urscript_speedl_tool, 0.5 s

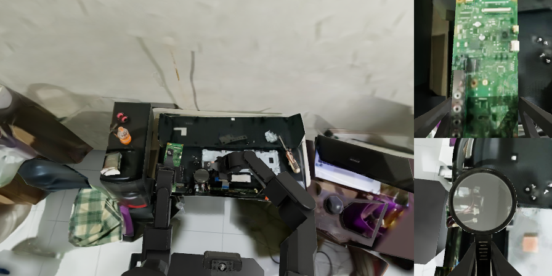R 39 1190 431, -50 86 -2, -6 -1 100, 16. L -158 1179 451, 0 85 53, 99 6 -8, 71. Camera 1254, 1 89 46, 100 -1 0

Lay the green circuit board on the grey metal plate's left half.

speedl(in_tool([-0.092, 0.019, -0.057, -0.34, 0.00, 0.57]), a=5) # right
rq_move(255) # right
speedl(in_tool([0.031, 0.087, 0.009, -0.24, 0.04, 0.40]), a=5) # left
rq_move(179) # left
